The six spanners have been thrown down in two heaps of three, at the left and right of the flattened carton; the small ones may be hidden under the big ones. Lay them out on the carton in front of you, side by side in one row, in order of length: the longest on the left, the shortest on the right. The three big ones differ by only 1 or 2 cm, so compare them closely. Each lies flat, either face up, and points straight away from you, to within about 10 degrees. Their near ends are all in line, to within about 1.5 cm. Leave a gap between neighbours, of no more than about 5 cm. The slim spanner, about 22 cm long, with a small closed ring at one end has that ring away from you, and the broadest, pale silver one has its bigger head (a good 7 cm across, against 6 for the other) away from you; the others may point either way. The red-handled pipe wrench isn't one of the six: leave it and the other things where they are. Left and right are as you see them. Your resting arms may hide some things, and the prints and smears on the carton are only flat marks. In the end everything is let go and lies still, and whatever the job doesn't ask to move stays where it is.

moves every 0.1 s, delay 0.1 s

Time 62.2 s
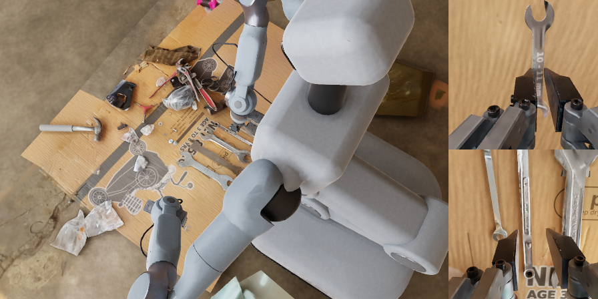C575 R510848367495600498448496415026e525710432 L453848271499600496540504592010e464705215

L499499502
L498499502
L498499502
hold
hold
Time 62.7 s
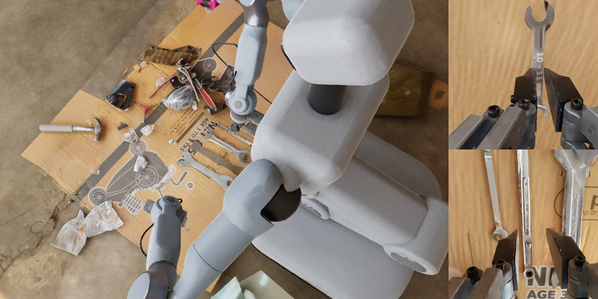C575 R510848367495600498448496415026e525710432 L453848272499600497540504592010e464705215

hold
hold
R500500501500501500540 L501500501
R501499502500501500540 L502500503
R503496509500505500540 L508500510
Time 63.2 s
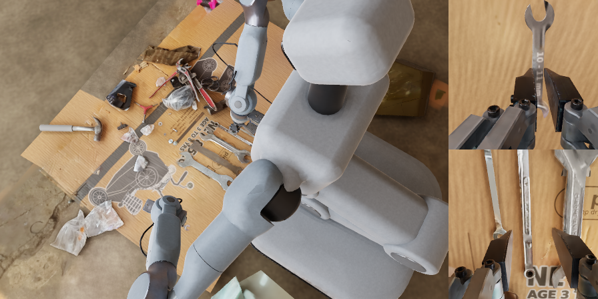C575 R510848367495600498447496415046e526709432 L453848272499600497540504592010e463705215

R505493516500508500540 L513500517
R506489525500511500534 L520500525502501499491
R508487528500514500521 L523500528
R508486531500515500508 L524500528501502499491
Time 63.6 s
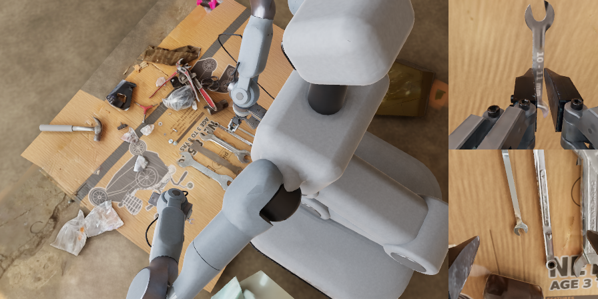C575 R513845375496600499437496423097e532706438 L458848279499600497540503592010e462709217

R508485530499515499500 L524500530
R508485531499515499500e539486521 L524501529501501499491
R507485531500515500500e541487519 L525501529502501499491e502520510
R509486531500515500500 L524500528502501499491e504521510
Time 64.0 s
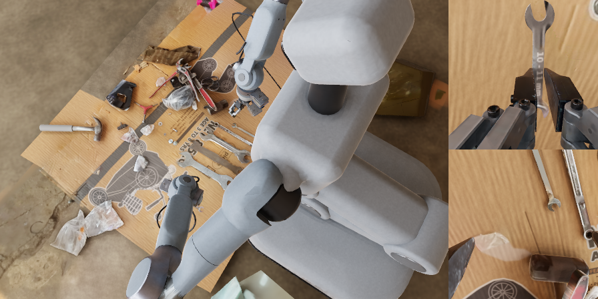C575 R517840388497600499421497438101e546700446 L467848291500600499542501591010e461715223

R508486531499515500500 L525500529
R508488532500515500500 L524500529501501499491
R507489532500515500500 L525500529501502499491
R508493531500515500500 L523500528501502499491
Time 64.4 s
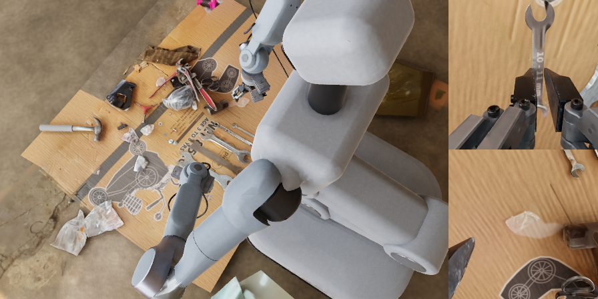C575 R522835401498600499410498457101e562695451 L476848303500600500543500590010e461724228

R507496533500515500500 L524501529
R508499534500515500500 L524501528501501499491
R507500536501516500500e531498501 L525501527e509523515
R508500535501516500500e530500500 L524502525501501499491e510523515
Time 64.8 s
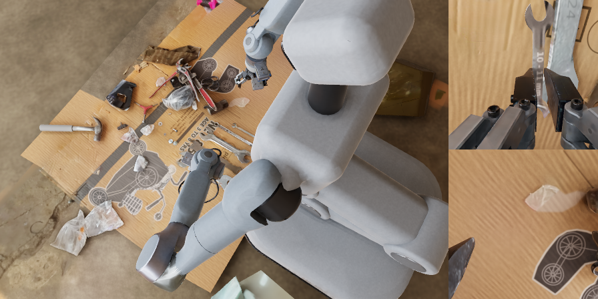C575 R526833414498600499403498477101e574692453 L485847316501600502545498589010e462732236

R509501534501515500500 L524501528
R508501530500513499500 L521501527501501499491
R506500526500511499500 L522501528
R503500519501508500500 L522502527501501499491
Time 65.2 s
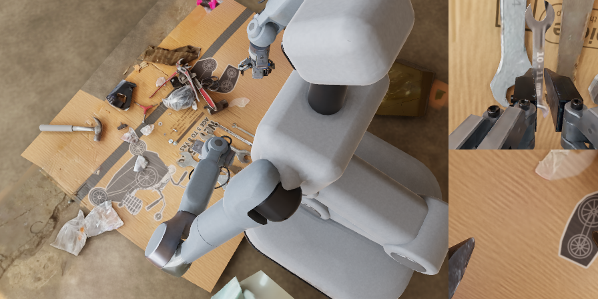C575 R529833425499600499400499497101e583691453 L494847327503600503547496588010e465740245

R501500512501504500500 L524502527
R500500505 L523502525501501500491
R500500503 L523502526
R499500502 L523502526500501499491
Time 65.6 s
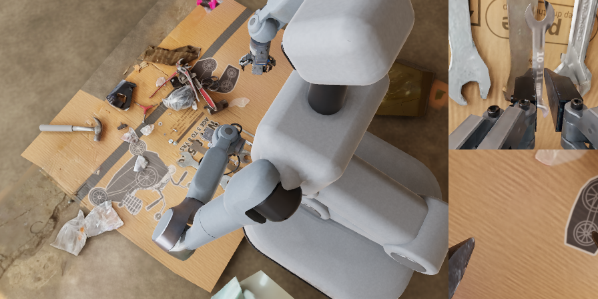C575 R530833429499600500400499502101e585691453 L503847339503600505548494588010e467747255

R499500502 L523502526501501499491
R500500502 L522502526e513514523
L523502525500501499491
L523502527501501499491
